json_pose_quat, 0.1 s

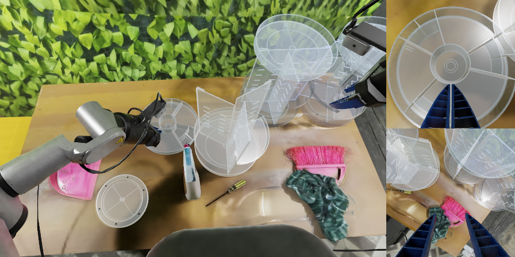R 396 -338 343, 29 12 -95, 61 -79 9, 49. L 494 109 27, 36 -38 -85, -72 -69 0, 2. Camera 128 5 754, 46 -3 -89, -6 -100 0
{"right": {"position": [0.396, -0.338, 0.343], "rotation": [0.008, -0.932, -0.326, -0.158], "gripper": 0.049}, "left": {"position": [0.494, 0.109, 0.027], "rotation": [0.110, 0.885, -0.378, 0.250], "gripper": 0.002}}

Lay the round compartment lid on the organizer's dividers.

{"right": {"gripper": 0.050}, "left": {"position": [0.498, 0.115, 0.037], "rotation": [0.108, 0.884, -0.380, 0.252], "gripper": 0.000}}
